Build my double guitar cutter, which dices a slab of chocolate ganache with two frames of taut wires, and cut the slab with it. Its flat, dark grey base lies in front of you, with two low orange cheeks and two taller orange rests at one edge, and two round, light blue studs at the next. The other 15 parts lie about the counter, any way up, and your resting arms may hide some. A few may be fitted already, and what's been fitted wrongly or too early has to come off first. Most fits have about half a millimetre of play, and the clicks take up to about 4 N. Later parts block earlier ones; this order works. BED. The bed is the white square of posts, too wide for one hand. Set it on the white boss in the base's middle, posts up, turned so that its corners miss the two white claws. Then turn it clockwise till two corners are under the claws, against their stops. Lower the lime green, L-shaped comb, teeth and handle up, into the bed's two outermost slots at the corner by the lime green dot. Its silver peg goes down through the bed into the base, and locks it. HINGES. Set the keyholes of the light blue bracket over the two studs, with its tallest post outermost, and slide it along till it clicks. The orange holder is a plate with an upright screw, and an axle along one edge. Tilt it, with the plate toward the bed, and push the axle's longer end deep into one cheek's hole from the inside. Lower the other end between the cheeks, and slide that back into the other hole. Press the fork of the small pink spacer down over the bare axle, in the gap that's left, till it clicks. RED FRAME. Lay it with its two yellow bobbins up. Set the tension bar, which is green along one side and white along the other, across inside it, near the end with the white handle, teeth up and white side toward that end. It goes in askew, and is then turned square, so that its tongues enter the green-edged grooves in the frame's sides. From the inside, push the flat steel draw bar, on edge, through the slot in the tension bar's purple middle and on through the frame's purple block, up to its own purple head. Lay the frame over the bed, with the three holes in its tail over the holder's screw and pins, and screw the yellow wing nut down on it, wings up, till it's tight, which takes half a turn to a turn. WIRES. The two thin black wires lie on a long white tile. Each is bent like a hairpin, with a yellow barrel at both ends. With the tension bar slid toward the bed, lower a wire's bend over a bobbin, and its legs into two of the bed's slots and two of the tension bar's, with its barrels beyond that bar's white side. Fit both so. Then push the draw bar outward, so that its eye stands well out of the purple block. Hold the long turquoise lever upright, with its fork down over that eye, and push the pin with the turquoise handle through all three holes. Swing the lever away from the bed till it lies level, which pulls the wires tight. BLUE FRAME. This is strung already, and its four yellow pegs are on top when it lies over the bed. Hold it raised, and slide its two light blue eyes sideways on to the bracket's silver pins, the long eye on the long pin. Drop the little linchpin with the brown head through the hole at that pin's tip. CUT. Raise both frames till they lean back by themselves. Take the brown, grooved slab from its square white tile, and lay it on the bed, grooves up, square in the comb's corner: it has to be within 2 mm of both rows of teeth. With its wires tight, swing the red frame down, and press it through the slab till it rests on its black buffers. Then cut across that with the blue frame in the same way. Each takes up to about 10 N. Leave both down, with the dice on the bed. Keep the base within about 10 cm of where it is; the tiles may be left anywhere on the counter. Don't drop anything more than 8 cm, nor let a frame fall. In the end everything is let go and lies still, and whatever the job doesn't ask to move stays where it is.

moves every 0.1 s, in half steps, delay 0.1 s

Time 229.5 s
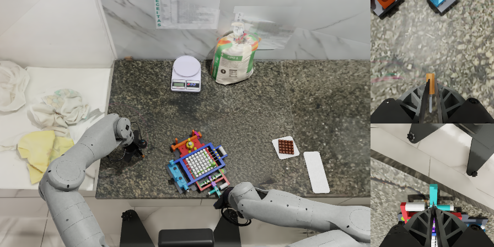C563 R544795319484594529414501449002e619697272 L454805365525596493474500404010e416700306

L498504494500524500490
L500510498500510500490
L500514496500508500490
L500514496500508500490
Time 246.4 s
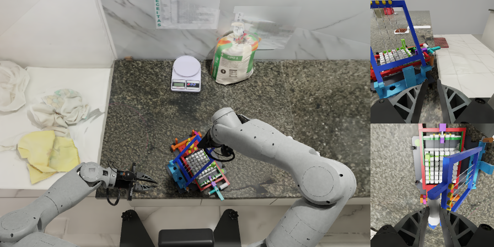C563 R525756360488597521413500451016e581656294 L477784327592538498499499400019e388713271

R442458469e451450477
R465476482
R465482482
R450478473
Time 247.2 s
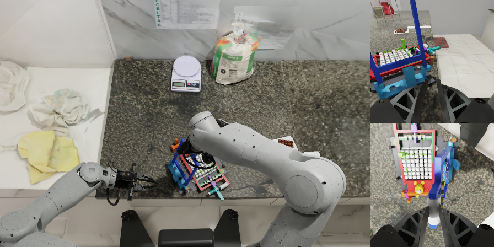C563 R509748351488597521413500451016e568647289 L477784327592538498499499400019e388713271

R434486464e445474481
R461494478e463482486
R463498480
R454500475
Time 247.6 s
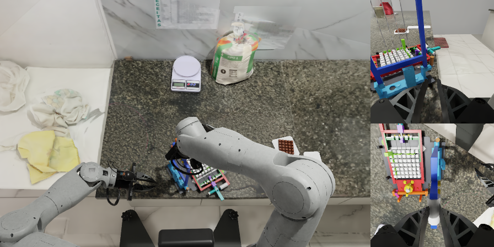C563 R499746345488597521413500451016e560644287 L477784327592538498499499400019e388713271

R454500475
R465502482
R469502484
R473502488
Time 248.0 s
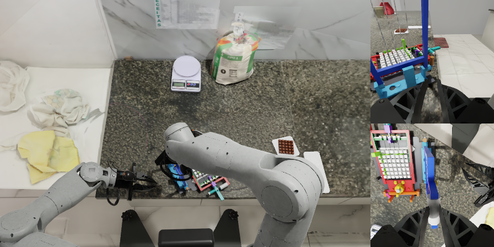C563 R491747341488597521413500451016e555643286 L477784327592538498499499400019e388713271

R481502491
R486502493
R488500495
R488500495
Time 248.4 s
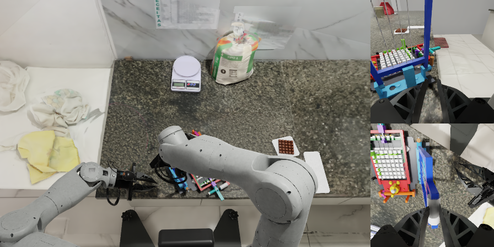C563 R487747339488597521413500451016e551642286 L477784327592538498499499400019e388713271

R488502495
R488502495
R490500495
R492500496
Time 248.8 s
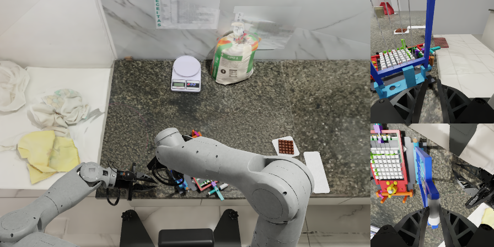C563 R486748338488597521413500451016e550642286 L477784327592538498499499400019e388713271

R494500498
hold
hold
hold
R498498502500500502514
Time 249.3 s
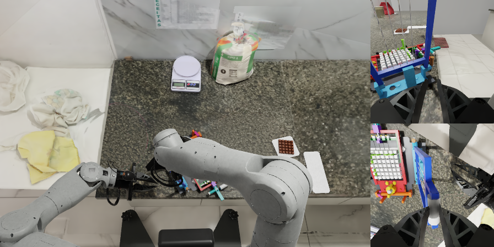C563 R485748337488597522413500451016e549642286 L477784327592538498499499400019e388713271

R498498500500500502514
R498498500500500500511
hold
hold
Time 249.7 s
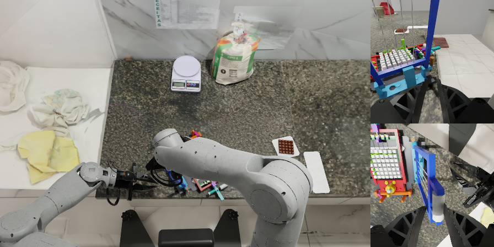C563 R485748337488597522413500451029e550642285 L477784327592538498499499400019e388713271

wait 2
R508470494500502500500
R513440487
R529444490498518502500
R546464493496532502500
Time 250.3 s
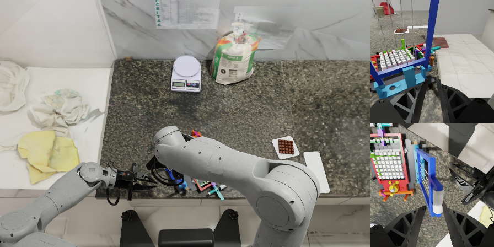C563 R489739335489597521409498458029e553639280 L477784327592538498499499400019e388713271

R558480501496538500500
R556484501494538500500
R556490501494538500500
R554494503494538500500
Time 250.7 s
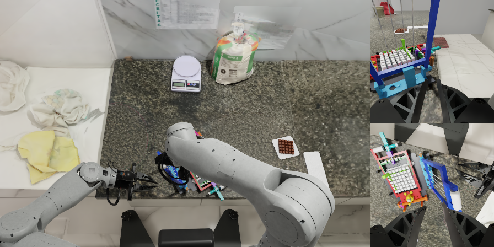C563 R498736335493598519402496481029e555636274 L477784327592538498499499400019e388713271

R556498501494538500500
R556498499494538500500
R556498499494538500500
R556500501494538502500
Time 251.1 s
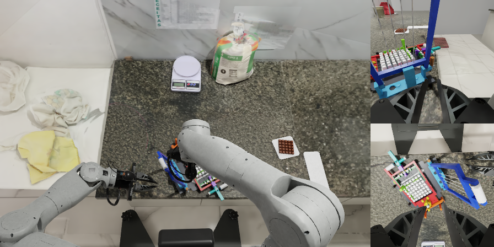C563 R509736334497599516400495509029e557635270 L477784327592538498499499400019e388713271

R556502499494538502500
R556502499494538500500
R556500499494538500500
R556500499494538500500
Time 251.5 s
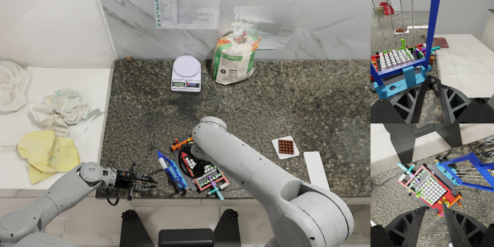C563 R519736334499599512407495535029e559634267 L477784327592538498499499400019e388713271

R556504497494538500500
R554506497492538502500
R554520497492538502500
R556534499494538500500
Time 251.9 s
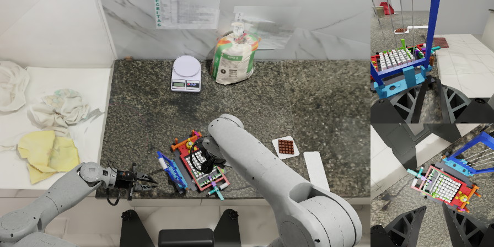C563 R530737333500600507420496559029e562634267 L477784327592538498499499400019e388713271

R544556495494530500500
R530568496494520500500
R526572492494516500500
R524574495496514500500
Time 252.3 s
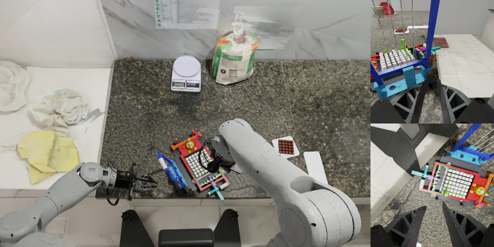C563 R536749333500600504431497572029e562636272 L477784327592538498499499400019e388713271

R520576495496512500500e486516541
R518576493496512498500e483518545
R514546493498508498500
R514548493496506500500
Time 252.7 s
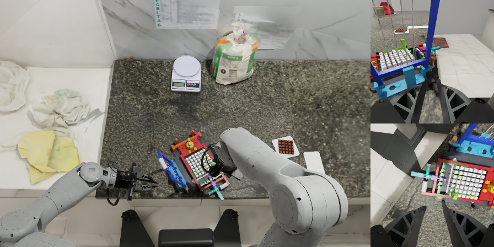C563 R539762333501600503436498577029e561639280 L477784327592538498499499400019e388713271

R516562499498510500500
R520576495496512500500
R512546493498506500500
R512548493498506498500
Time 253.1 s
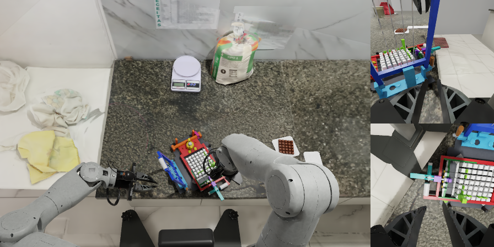C563 R542773332500600502440499580029e560644287 L477784327592538498499499400019e388713271

R514562499498510498500
R518570495496510500500
R514546497498508500500
R512538497498506498500
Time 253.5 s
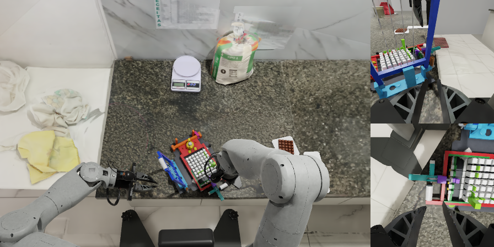C563 R544784332500600501445500584029e560649294 L477784327592538498499499400019e388713271

R510536501498506500500
R510536497498506500500
R508528500
R508524500500504500500
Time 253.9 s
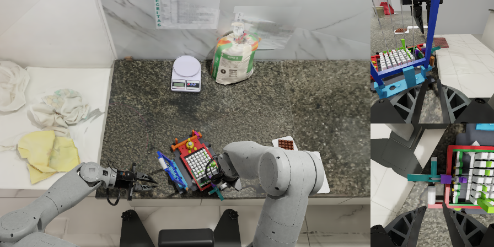C563 R545790332500600500448500585029e560653298 L477784327592538498499499400019e388713271

R508520502
R506516500
R506514500500504498500
R506512502
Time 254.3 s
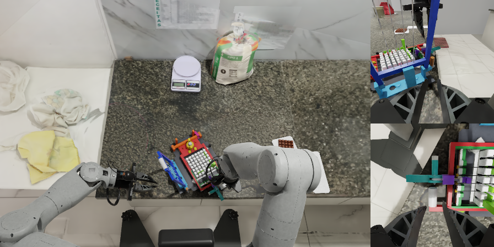C563 R546793332500600500449500586029e561655300 L477784327592538498499499400019e388713271

R506512502
R506512502
R506508500
R504504502
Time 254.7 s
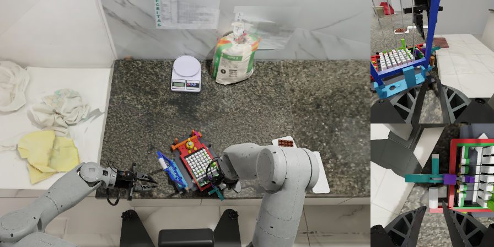C563 R546795332500600500450500587029e561657302 L477784327592538498499499400019e388713271

R504502502
hold
hold
hold
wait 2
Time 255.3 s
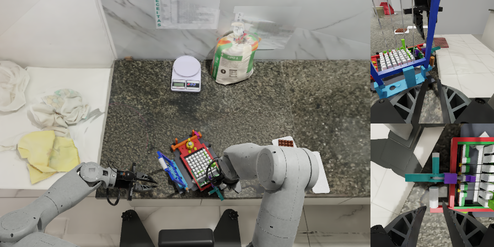C563 R547795332500600500450500587029e560658303 L477784327592538498499499400019e388713271

hold
R500528500500502500500
R500554502
R502556496
R502546496
R500524498498500500479
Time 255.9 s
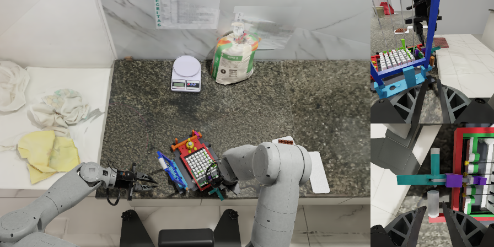C563 R547805332500600500451500587029e560663307 L477784327592538498499499400019e388713271

R500508498498500500479
R500500500500500502488
R500500498500500502493
R498500498500500500493
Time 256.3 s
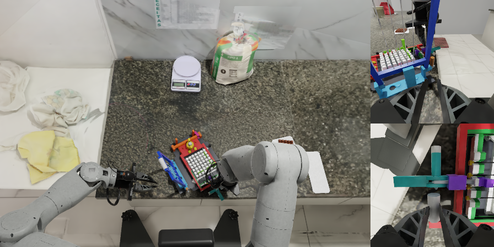C563 R547806332500600500451500587016e560665308 L477784327592538498499499400019e388713271

R498500498500500500493
hold
hold
R498468502502500502490
R496436504506500504490
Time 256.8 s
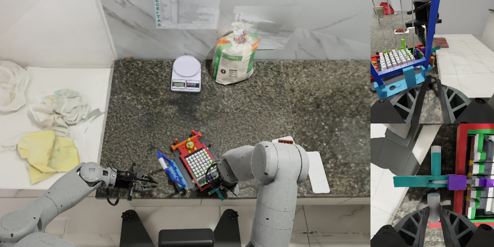C563 R547804332500600500451500587016e561662305 L477784327592538498499499400019e388713271

R493406512510500505490
R489394521512500507490
R482388533512500507490
R476388539512500507490
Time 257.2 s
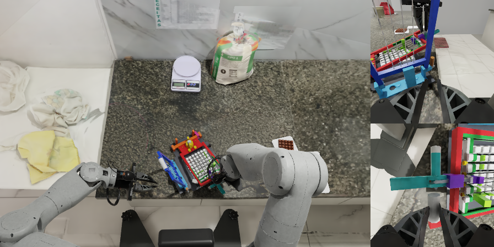C563 R545784336496600507451492587016e563650295 L477784327592538498499499400019e388713271

R471392550514500507490
R467396558515500509490
R462402568515500509490
R458406575514500507490e488482473
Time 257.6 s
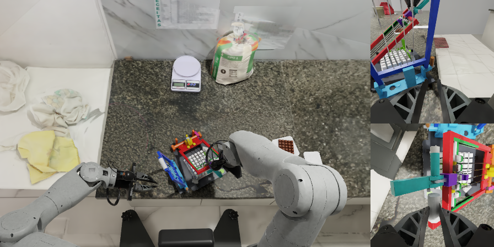C563 R538762348490598517452481586016e564642284 L477784327592538498499499400019e388713271

R453416583516498507490
R451422589516498507490
R455442581512500507490
R462460568510500505490
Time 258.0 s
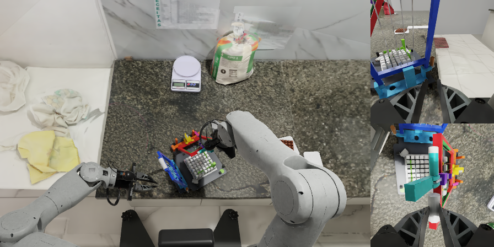C563 R530749362486596525453471584016e562641283 L477784327592538498499499400019e388713271

R466468562508500506490
R476482539506500502490
R474486542506498502490
R469484554506500504490
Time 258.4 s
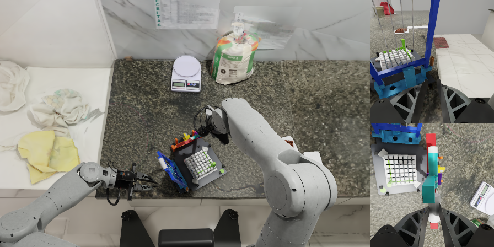C563 R524744372483594530454466582016e559644287 L477784327592538498499499400019e388713271

R464482562506500506490
R474490542
R474494542506498502490
R467496554508500504490
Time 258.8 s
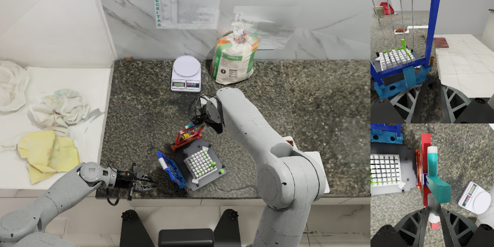C563 R519741382481592534455461580016e556647293 L477784327592538498499499400019e388713271

R462496564508500506490
R474498542
R474502540504500502490
R471504546504500502490
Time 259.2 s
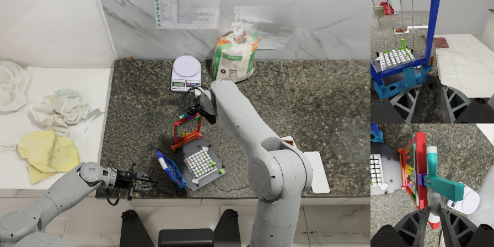C563 R513741392479590538456456578016e553652298 L477784327592538498499499400019e388713271

R474504542504500504490
R480506533504498504490
R482506529
R481506525502500502490
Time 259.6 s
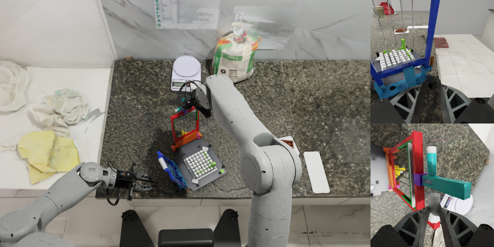C563 R509741400477588541457453577016e550657302 L477784327592538498499499400019e388713271

R489504515
R491504513
R491504513502500500490
R491504511
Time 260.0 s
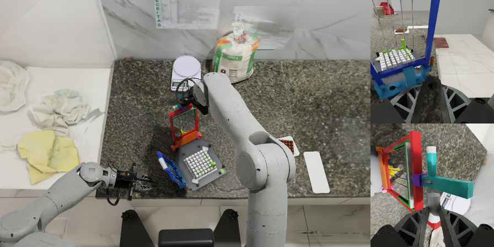C563 R507742403476588542457452577016e549660304 L477784327592538498499499400019e388713271

R490504509
R493504510502500502490
R493504510
R492504508
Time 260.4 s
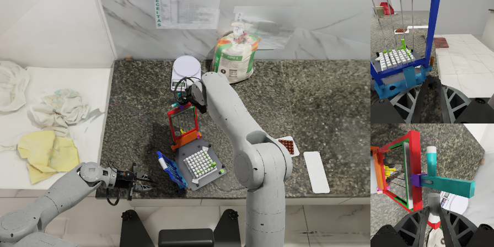C563 R505743406476587543458451576016e548661306 L477784327592538498499499400019e388713271

R494502504
hold
hold
hold
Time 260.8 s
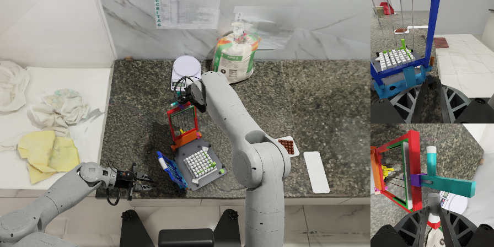C563 R505743406476587543458451576016e547662306 L477784327592538498499499400019e388713271

R498500498500498500514
R498500498500498500514
R500500500500500500511
hold
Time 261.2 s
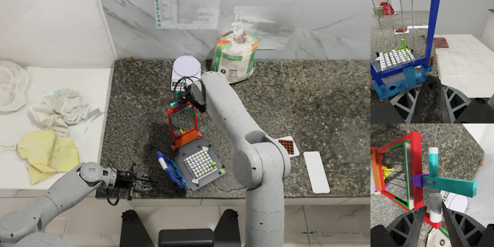C563 R505743406475587543457451576028e547662306 L477784327592538498499499400019e388713271

hold
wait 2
R511474485
R520450473500498498500
R543470475502494496540
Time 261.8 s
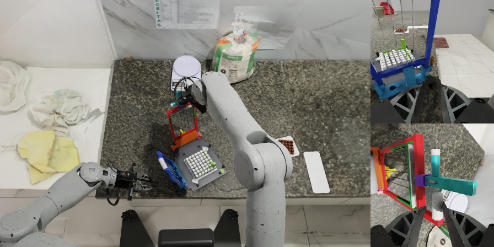C563 R507738403476587542457451576028e549659304 L477784327592538498499499400019e388713271

R559508480502488492540
R569530482499490490540
R565530486499490490521
R565534486499488490509
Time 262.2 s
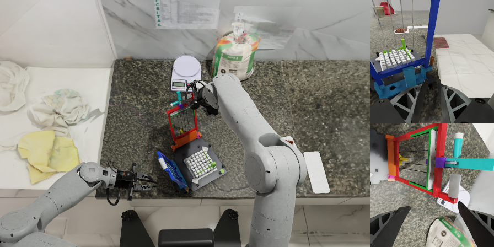C563 R518742400478588541447453571080e554655301 L477784327592538498499499400019e388713271

R567536486500488492500
R569536486500488492500
R569536486499488490500
R567534486499490490500
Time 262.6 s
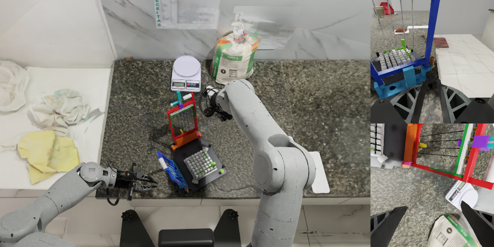C563 R531749397480590539437457565081e559655301 L477784327592538498499499400019e388713271

R567534484497490490500
R567536484497488490500
R567538486500488492500
R567538484500488492500
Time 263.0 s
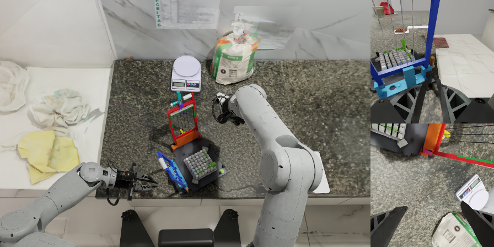C563 R544755395483591538429462559081e563656301 L477784327592538498499499400019e388713271

R567538484499490490500
R565538484499490490500
R567538482498488492500
R569538482498488492500
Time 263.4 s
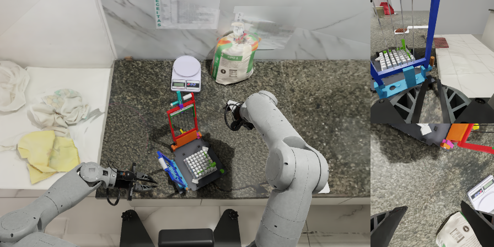C563 R557762392486592536421467552081e567658301 L477784327592538498499499400019e388713271

R567538486499490490500
R565538486499490490500
R567538484499488490500
R567538482500488492500
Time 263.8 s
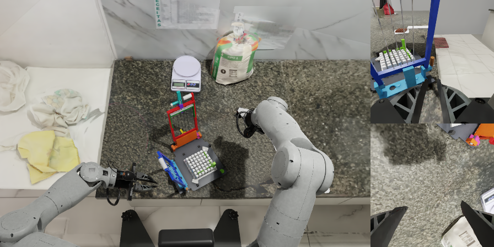C563 R572771389489593535414474543081e572662302 L477784327592538498499499400019e388713271

R567536484498490492500
R569536486497490490500
R567534486499488490500
R567536484500488492500
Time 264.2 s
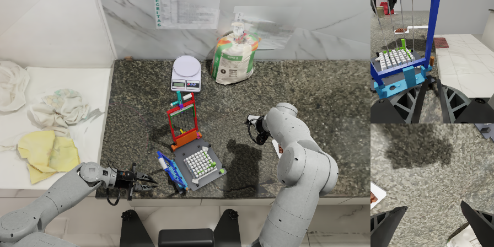C563 R583777386492594534409480536081e576665303 L477784327592538498499499400019e388713271

R569536486500490492500
R569536486501490490500
R567536486501490490500
R567536484499490490500
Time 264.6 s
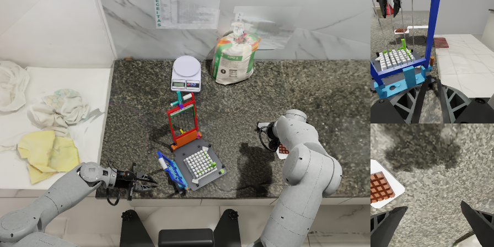C563 R596784384495594534405485528081e581670304 L477784327592538498499499400019e388713271

R569536486499488490500
R569536486499488490500
R569536486499490490500
R563534486500490492500
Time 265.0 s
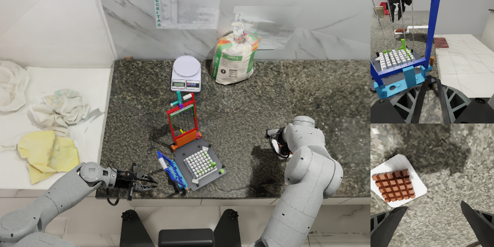C563 R609791381499594534402492519081e584675305 L477784327592538498499499400019e388713271

R541522489500494494500
R536518492500496494500
R534516494500494494500
R535518490500496496500
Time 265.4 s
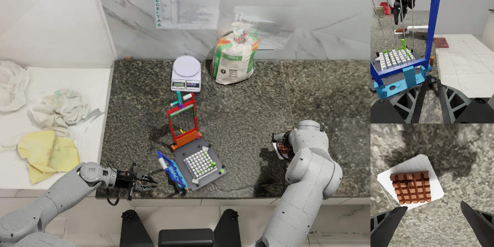C563 R617795380501594533401497513081e586680306 L477784327592538498499499400019e388713271

R530514492500496496500
R524510493
R520508495500498498500
R518508497
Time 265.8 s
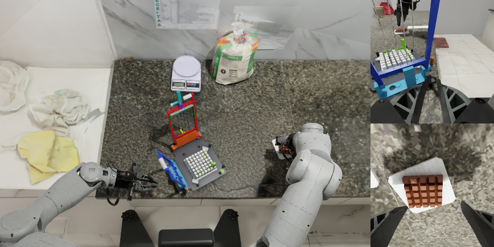C563 R620797379502594534401498511081e588682306 L477784327592538498499499400019e388713271

R516506497500498498500
R514506495
R516506495500498498500
R516506495
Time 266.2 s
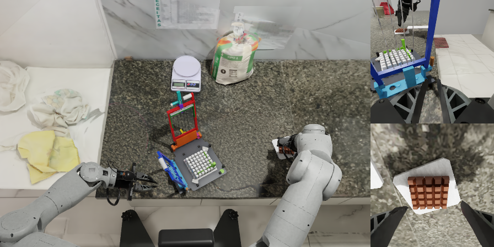C563 R623798378502594534400499510081e588684306 L477784327592538498499499400019e388713271

R510504497
R506502498
R504500498
hold
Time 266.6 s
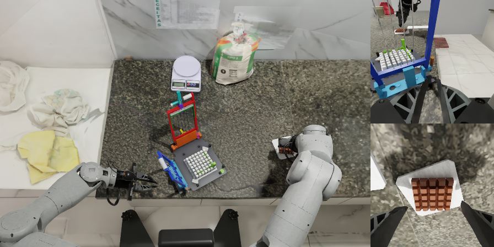C563 R624799378503594533400500509081e589685306 L477784327592538498499499400019e388713271

hold
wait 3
R501526510500498498500
R501552520
R497554518
